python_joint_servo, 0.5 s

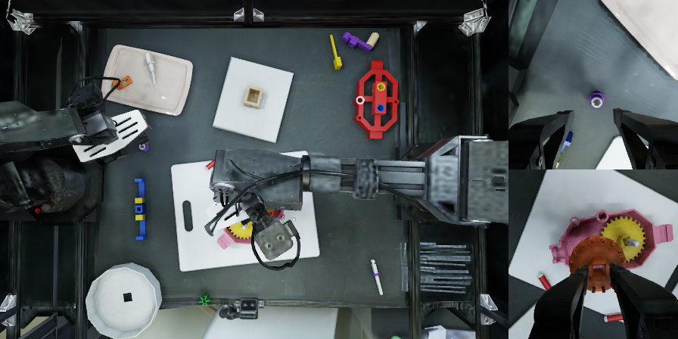R joints -4 27 -21 20 96 -125, -47 -22 154, -35 -22 -91, -54 84 1, 20. L joints 26 -16 53 1 51 -95, 90 275 59, 0 0 -100, 49 -87 0, 45. Camera 15 -8 701, 3 -1 -100, 0 -100 1
right.servo_j([-0.065, 0.479, -0.372, 0.348, 1.681, -2.185])
right.gripper.move(0.020)
left.servo_j([0.462, -0.279, 0.921, 0.018, 0.897, -1.652])
left.gripper.move(0.045)

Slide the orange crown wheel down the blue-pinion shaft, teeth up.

right.servo_j([-0.047, 0.450, -0.263, 0.356, 1.587, -2.189])
right.gripper.move(0.000)
left.gripper.move(0.046)
